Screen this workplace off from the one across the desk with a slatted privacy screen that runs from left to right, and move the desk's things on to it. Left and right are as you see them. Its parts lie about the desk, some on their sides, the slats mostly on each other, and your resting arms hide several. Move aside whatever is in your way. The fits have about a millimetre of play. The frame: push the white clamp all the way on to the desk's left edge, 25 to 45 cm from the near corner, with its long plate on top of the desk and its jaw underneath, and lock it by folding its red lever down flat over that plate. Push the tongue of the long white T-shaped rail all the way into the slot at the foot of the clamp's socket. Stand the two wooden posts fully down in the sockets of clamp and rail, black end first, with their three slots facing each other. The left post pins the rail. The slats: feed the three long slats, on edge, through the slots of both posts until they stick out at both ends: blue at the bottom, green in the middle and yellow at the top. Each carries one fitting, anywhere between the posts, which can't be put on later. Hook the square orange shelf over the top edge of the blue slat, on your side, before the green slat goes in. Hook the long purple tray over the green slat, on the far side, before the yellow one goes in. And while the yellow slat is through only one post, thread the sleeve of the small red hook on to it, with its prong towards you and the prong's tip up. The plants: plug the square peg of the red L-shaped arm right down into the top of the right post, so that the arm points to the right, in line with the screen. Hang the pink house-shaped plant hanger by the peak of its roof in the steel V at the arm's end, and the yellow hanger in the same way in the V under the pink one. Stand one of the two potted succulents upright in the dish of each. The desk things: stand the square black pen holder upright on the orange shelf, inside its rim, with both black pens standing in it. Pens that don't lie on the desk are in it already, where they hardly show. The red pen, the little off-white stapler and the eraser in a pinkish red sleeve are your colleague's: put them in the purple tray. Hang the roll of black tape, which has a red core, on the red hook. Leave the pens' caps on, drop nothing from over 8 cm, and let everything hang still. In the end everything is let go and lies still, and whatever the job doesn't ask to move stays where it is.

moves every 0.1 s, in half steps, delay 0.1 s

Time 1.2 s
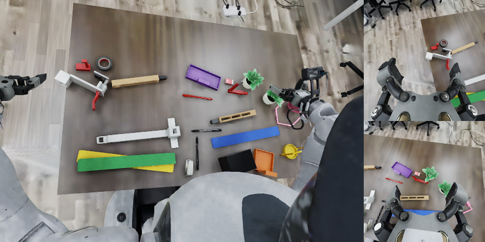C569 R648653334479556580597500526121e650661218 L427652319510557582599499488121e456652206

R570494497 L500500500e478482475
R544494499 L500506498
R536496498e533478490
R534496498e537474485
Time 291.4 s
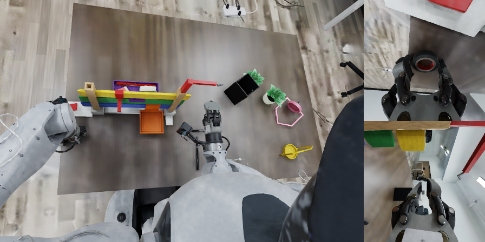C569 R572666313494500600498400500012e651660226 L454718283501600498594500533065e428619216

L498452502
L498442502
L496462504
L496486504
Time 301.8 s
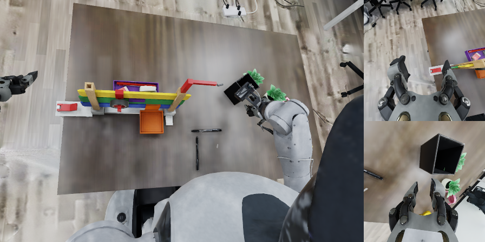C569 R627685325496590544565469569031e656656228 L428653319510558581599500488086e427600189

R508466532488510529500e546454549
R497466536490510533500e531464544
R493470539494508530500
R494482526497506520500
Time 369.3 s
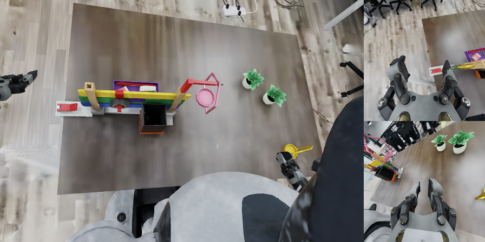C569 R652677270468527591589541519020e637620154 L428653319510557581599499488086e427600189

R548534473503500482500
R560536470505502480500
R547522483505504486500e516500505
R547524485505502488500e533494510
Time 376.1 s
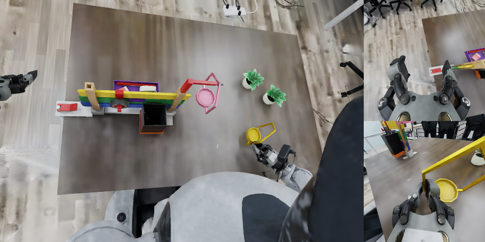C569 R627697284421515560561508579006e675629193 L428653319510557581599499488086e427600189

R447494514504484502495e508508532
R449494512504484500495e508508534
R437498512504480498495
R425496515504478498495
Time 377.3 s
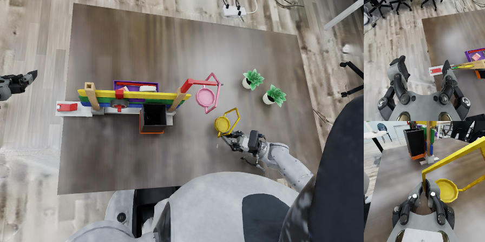C569 R595697289407517532533501595006e673639209 L428653319510557581599499488086e427600189

R466496508502492500495
R472494506502492500495e504500526
R478498506e508496526
R486500503502494498495
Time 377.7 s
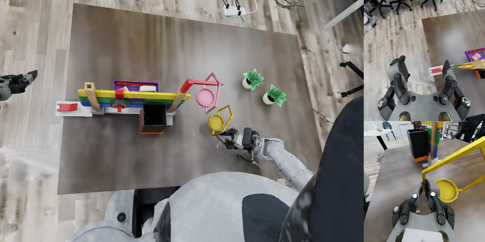C569 R589696291405517527528500596006e673641212 L428653319510557581599499488086e427600189

R484498503
R486498505502496498495
R484498503
R486498503500496500495e505496518
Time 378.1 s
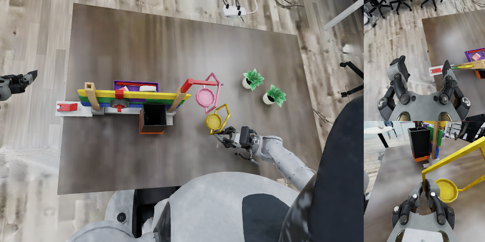C569 R587696291405518525526499597006e673641214 L428653319510557581599499488086e427600189

R490498501e505494516
hold
hold
hold
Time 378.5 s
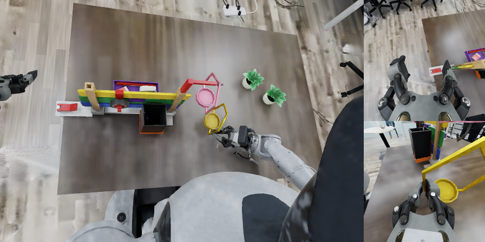C569 R586696291405518524524499597006e674640216 L428653319510557581599499488086e427600189

hold
R506492472498498506495
R510482443497494510495
R513484427497492510495
R491488430501486518495
R469496432504482524495
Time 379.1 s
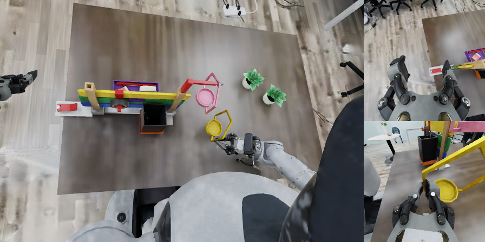C569 R587692279402508518518501598006e675638214 L428653319510557581599499488086e427600189

R473500462501490518495
R459506487506492506495
R440512498516488499495
R430510501518488499495
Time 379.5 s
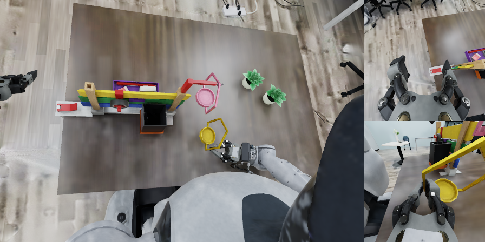C569 R577694273400502508508495600006e671643215 L428653319510557581599499488086e427600189

R433512519511488487495
R436516533506488476495
R456502529505492486495
R470498536497492484495e493506545
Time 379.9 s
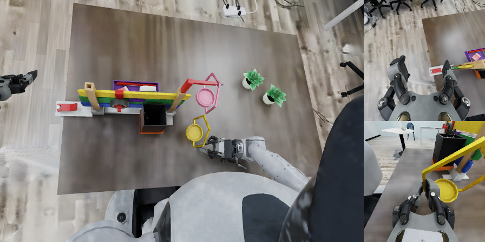C569 R568697278401513502501491600006e667648220 L428653319510557581599499488086e427600189

R477510548488490475495e492502561
R488498561495490482495
R496494556497494492495
R499498548
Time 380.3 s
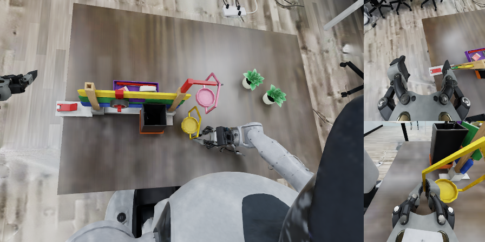C569 R565698287403526495494498600006e665649229 L428653319510557581599499488086e427600189

R497498538498498496495e497492542
R496498522e507484538
R499500516
R499500516
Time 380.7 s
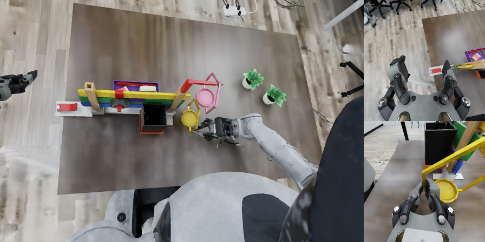C569 R565698293404527494493499600006e664648236 L428653319510557581599499488086e427600189

R495498516
R491498515e504486530
R493498513e508480534
R499500514
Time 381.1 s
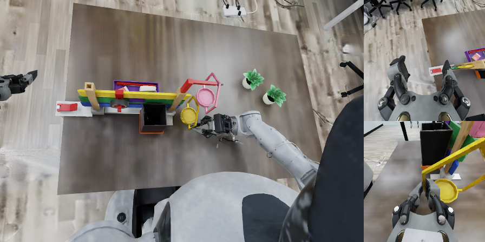C569 R564698296404527494493499600006e663647240 L428653319510557581599499488086e427600189

R497498514
R497498508
R496498502e503492512
Re505492510
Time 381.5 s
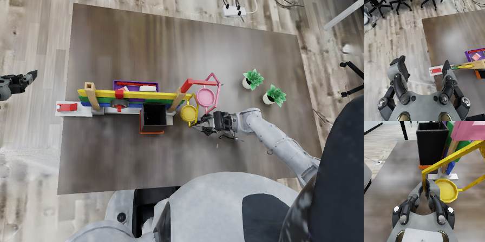C569 R563698298404527494494499600006e664646242 L428653319510557581599499488086e427600189

hold
hold
hold
R499498510
R499496520
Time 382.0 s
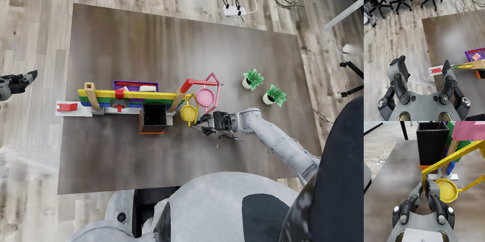C569 R564698299404527494493499600006e663645244 L428653319510557581599499488086e427600189

R498496524
R498496524e496488528
R507496518e504480526
R519500511
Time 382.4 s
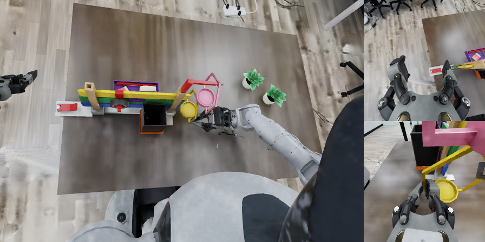C569 R564697303404527494493499600006e663644247 L428653319510557581599499488086e427600189

R526504506
R524504502
R516504501e509484509
R510508499e505486512
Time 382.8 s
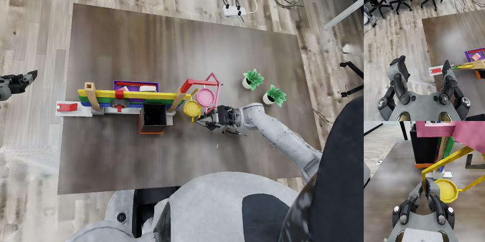C569 R568697303404527494493499600006e664642248 L428653319510557581599499488086e427600189

R510512501
R510514501
R504512500
R498514498
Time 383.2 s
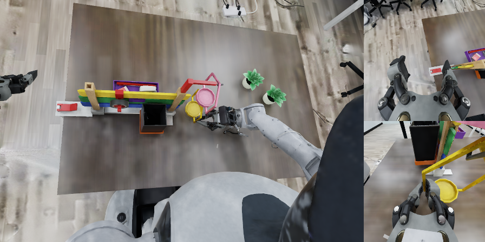C569 R570699303404527494493499600006e665641249 L428653319510557581599499488086e427600189

R498510498
R498506498
hold
hold
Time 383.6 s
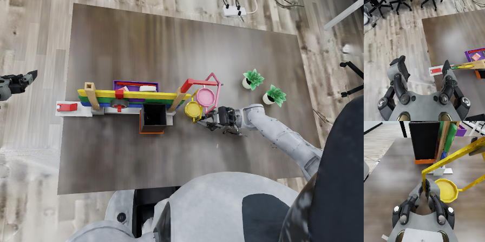C569 R569700303404527494493499600006e664641249 L428653319510557581599499488086e427600189

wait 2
R498500500500500502514
R498500500500500502514
R500502500500500500511
hold
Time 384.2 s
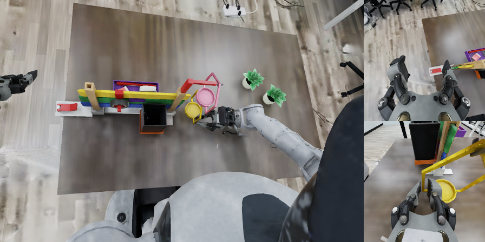C569 R569700303404526494493499600018e664642249 L428653319510557581599499488086e427600189

hold
hold
hold
hold
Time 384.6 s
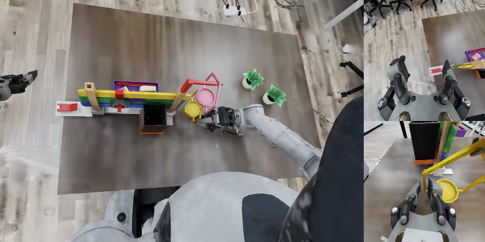C569 R569700303404527494493499600018e665641249 L428653319510557581599499488086e427600189

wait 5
R524494500
R548488503
R566490519500516500500
R567496537500530500500
R548502523500522498500
